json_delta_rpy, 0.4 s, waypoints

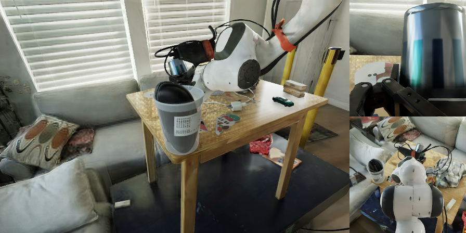R 713 137 79, 96 -17 -23, -17 -98 0, 80. Camera 163 590 284, 70 -53 -48, -63 -78 -7

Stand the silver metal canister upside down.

{"arm": {"position": {"x": -2.9, "y": -0.1, "z": -26.3}, "grip": 0.68}}
